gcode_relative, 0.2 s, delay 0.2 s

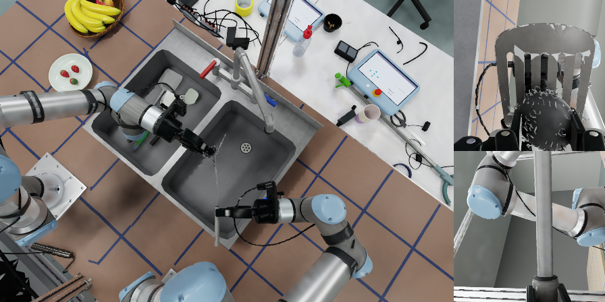R 427 -249 293, -63 76 19, -14 13 -98, 20. L 546 -108 295, 16 -98 -15, 14 -12 98, 39. Camera 492 -229 976, 13 12 -98, 64 -77 -1

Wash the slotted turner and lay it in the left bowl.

T1 G91 G1 X0.0 Y0.0 Z0.0 A0.0 B0.0 C0.0 S0.0
T2 G91 G1 X11.3 Y3.1 Z-1.2 A0.0 B0.4 C-0.3 S0.0
